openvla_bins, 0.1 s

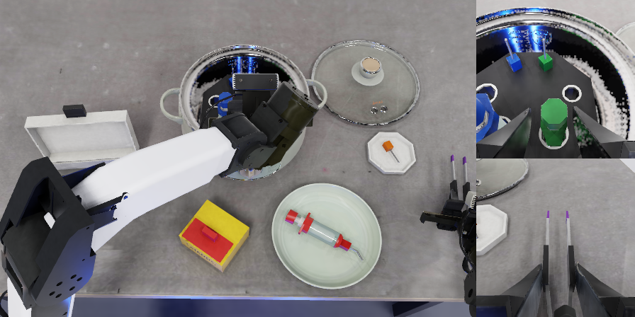R 408 69 768, 17 -55 82, 98 16 -10, 28. L 37 -88 749, 1 -39 92, 100 1 -1, 36. Camera 754, 0 -47 -88

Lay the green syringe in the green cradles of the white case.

128 128 128 128 128 128 76 128 128 128 129 128 128 25
